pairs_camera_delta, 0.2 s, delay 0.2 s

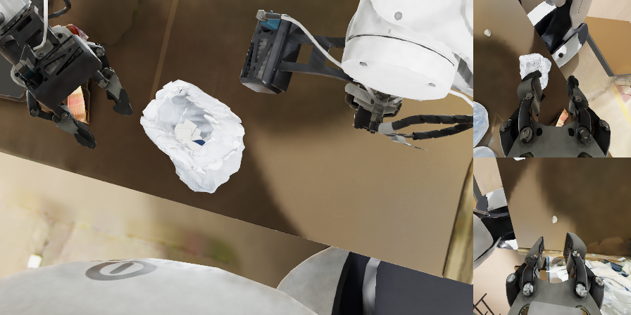R 136 -66 760, 4 13 99, 29 -95 11, 39. L -145 -40 840, 62 67 40, -74 68 0, 43. Camera 849, -40 -12 -91

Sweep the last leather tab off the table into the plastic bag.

R: position x=+0 y=+0 z=+0 rotation rx=+0.0 ry=+0.0 rz=-0.1 grip=+1 | L: position x=-2 y=+1 z=+0 rotation rx=+0.0 ry=-0.3 rz=+0.4 grip=+1
